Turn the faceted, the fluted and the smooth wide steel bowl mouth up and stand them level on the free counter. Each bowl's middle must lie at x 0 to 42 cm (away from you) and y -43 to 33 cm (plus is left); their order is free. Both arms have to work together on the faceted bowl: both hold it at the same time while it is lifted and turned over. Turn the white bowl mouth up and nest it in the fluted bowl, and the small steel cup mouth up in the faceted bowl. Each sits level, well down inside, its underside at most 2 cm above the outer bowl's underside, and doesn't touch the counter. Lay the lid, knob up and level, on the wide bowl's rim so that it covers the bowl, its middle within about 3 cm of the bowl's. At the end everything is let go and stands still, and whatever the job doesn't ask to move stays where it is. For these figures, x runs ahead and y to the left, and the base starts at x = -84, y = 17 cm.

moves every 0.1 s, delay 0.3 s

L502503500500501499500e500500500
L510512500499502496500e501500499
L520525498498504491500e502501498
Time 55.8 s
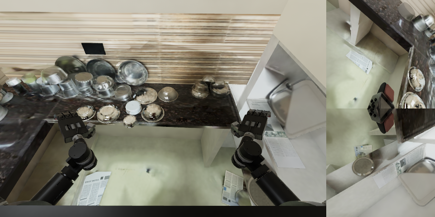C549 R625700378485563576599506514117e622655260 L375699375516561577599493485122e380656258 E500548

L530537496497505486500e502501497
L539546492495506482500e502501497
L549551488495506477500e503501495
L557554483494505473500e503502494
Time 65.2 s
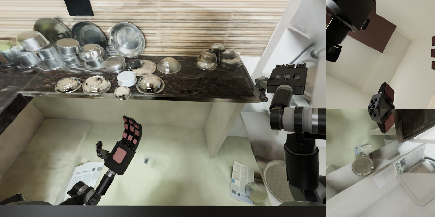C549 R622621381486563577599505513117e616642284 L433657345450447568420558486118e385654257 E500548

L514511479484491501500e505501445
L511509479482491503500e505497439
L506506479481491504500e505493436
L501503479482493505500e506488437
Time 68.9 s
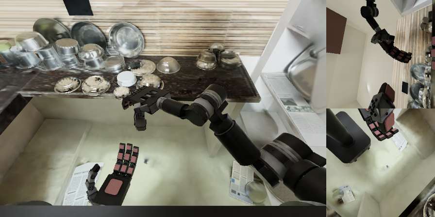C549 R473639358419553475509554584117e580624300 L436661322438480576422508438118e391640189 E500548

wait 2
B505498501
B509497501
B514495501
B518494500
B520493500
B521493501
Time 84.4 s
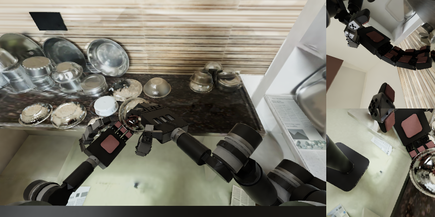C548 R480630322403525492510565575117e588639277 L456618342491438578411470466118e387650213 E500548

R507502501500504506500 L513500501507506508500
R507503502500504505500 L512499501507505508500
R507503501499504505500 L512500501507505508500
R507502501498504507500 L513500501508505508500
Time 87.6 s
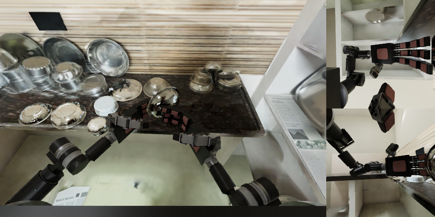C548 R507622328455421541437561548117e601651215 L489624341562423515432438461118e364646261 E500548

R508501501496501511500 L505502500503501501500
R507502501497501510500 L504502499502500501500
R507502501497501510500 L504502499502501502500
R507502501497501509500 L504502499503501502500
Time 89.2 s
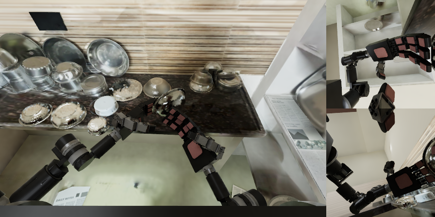C548 R517623330497416555416532544117e596648209 L494627340569427502435437456118e365645267 E500548

R502501500499500503500 L501501500501500501500
R502501500499500503500 L502501500
R502501500499501502500 L502501499501501501500
R502501500499501502500
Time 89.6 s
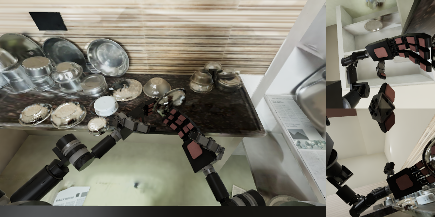C548 R518623330500417555415529543117e596648209 L495627340569428501436438456118e366645267 E500548

R502501500499500503500 L501501500
R502501500500500503500 L502501500501500500500
R502501500500500502500 L502501500
R502501501499500502500 L501501500501500501500
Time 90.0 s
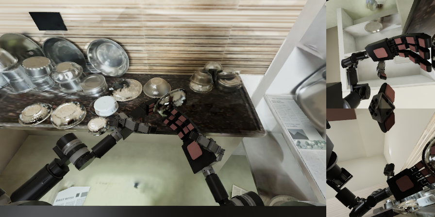C548 R519623330504418557414526544117e595648208 L495628340570429500436437455118e365645268 E500548

hold
hold
hold
hold
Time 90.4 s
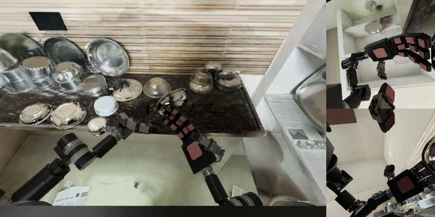C548 R520624330506418557413524543117e595648208 L496628340571429499437437454118e366645268 E500548

R505502500499500506500 L504503499503501501500
R511505500497501512500 L507505498505502503500
R509505500497501510500 L507505499504501503500
R509505500498501509500 L508505499505501503500
R511506500498501511500 L509507498507502504500
R512507500498501511500 L509508498507502504500
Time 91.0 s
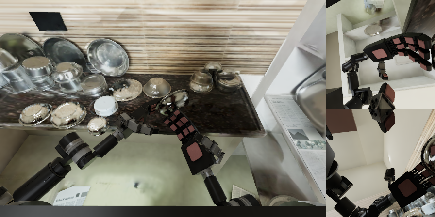C548 R523625330516421559411515544117e595648208 L497629340573431495438438452118e366644270 E500548

R507505500498501507500 L506505499504501502500
R507505499499501506500 L507505499505501503500
R510506499499502508500 L509508498507501504500
R511508499499502508500 L510509498507501504500
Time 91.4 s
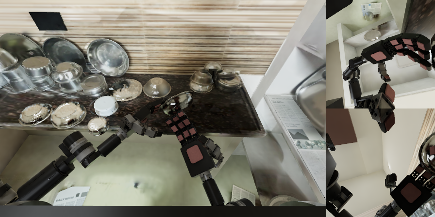C548 R527627330528426561411503545117e594648208 L501632339576436487440439448118e368644272 E500548

R511508499499501508500 L510509498507502504500
R510507498499501507500 L510509498508502504500
R509507498499502506500 L510510498508501504500
R509508498499502506500 L510511498507501504500
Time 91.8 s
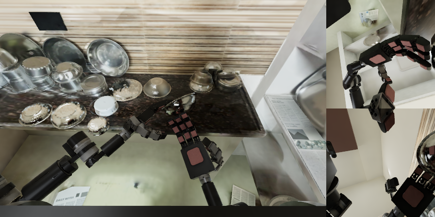C548 R531630329538430561412494547117e593647207 L504635339579442480443441443118e371644273 E500548

R510508498499502506500 L510510498507501504500
R509508498500502505500 L510510498508501505500
R508508498500501505500 L509511498508502504500
R508507498499501505500 L509511498508502504500
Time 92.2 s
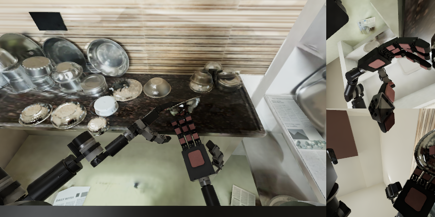C548 R536633328546435561414486549117e592647207 L508640338582450472445445437118e374644274 E500548

R508507497499502504500 L509511498508501504500
R505505498 L505506499504500502500
R504505499500501502500 L505506499504500502500
R507507498500502503500 L508510498507501504500
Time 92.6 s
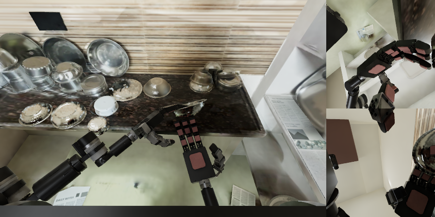C548 R539636327552439560417480551117e592647208 L512644338585460464448450431118e378644275 E500548

R507508498500502504500 L509512498507501504500
R507508497500502504500 L508511498507501504500
R504504499 L505506498504501502500
R504504499500501502500 L505507499505500502500
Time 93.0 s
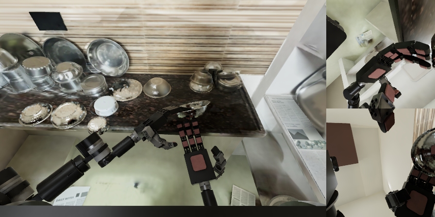C548 R542639326556442559419477553117e591647208 L515648337586468461449454427118e381645274 E500548

R506507497500501503500 L506511499507500504500
R506508497499502503500 L507513499507501504500
R506508497499502503500 L507513499508501504500
R505508497500502503500e503503505 L507512499508500504500
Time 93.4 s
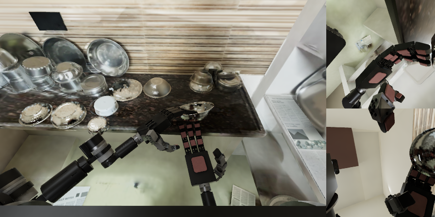C548 R544642325559444558421473555117e590647208 L517651337587476458451458423118e384645273 E500548

R505508497500502503500e503503506 L507512499507500504500
R505508497499501504500 L506513499507500504500
R505508497499501503500 L506513499508501504500
R504508496500502503500 L506513499508501504500
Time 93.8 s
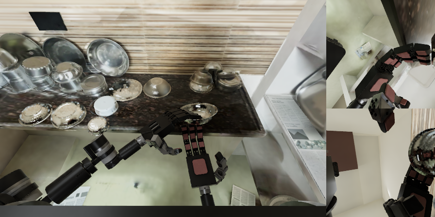C548 R547645324564448556424470558117e590647209 L520657337588487455453465419118e388646272 E500548

R504509496500502503500 L505513500508500504500
R503509497499502503500 L505513500508500504500
R503508497499502503500 L505512499507500504500
R503508497500502504500e501503507 L504512499507500504500
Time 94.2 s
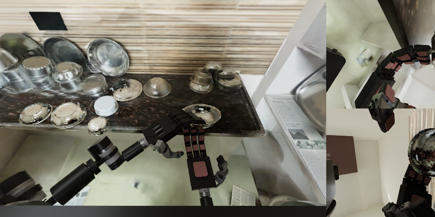C548 R549649322568451555427467560117e589647210 L522662337588498453454473415118e392646271 E500548

R503509497500502504500e501503508 L504514500508500504500
R502509497499501503500 L504514500508500504500
R502508497499501503500 L503512500506500504500
R501509498 L502512500504500503500
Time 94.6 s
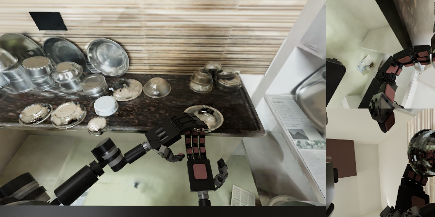C548 R551653321572456553431463563117e588647212 L524667337588509453456481412118e395646270 E500548

R500510499499501501500 L501514500504500502500
R501511499499501502500 L501515500503500501500
R501511499e500503510 L502515500503500502500
R500509499499501501500e502503509 L501512500502500502500
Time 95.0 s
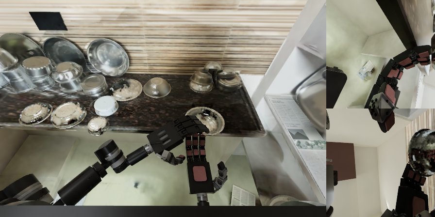C548 R552657320574459553433462564117e587648214 L525672337587518455457487411118e399647269 E500548

R499508499 L501508499
R499509499500500499500 L500505500
R499509499 L500503500
R499509499 L500503500
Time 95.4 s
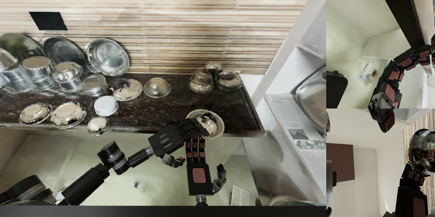C548 R552661319576462552435461566117e586648217 L526677337587522455457489410118e401646268 E500548

R499505500 L500500502
L499497504500500501500
L500497506500500502500
Re505503504 L500498507
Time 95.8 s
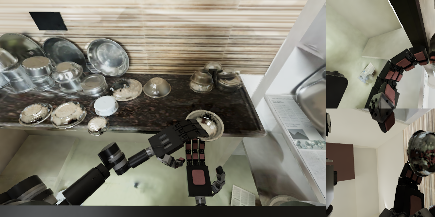C548 R552665319576461552435462566117e585648220 L526678337587521455457489411118e402646268 E500548

R502500500e507504503 L503498509499498502500
R503500500 L506498511498497502500
R505501499 L506498511499497502500
R506501499 L507498511499496502500
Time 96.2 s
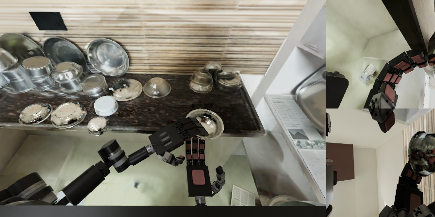C548 R552665319576461552435462566117e586649221 L526677339587523456458488410118e402645270 E500548

R507501500 L510498510499496501500
R508501500 L511498509500495501500
R505500499 L507499505500497501500
R508501498 L507499502499497501500
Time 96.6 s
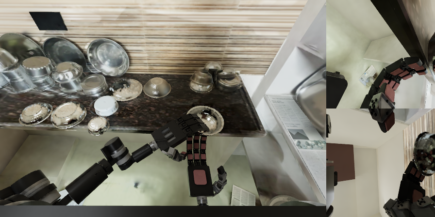C548 R554665319576461552435461565117e588649220 L529676344588525460463485408118e405644271 E500548

R513501498 L509499504499496501500
R515502498e519505499 L511498503498496501500
R513502498e518505500 L510499503499496501500
R511501498 L509499502499496501500
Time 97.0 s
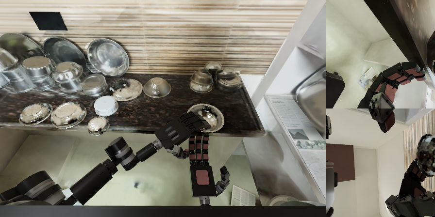C548 R557665318576461552435461565117e591650218 L532676347590526465468484406118e410644270 E500548

R513502497 L508499501498497501500
R514502496 L508499501499497501500
R514502496 L508499501500497501500
R514503497 L509499501499497501500
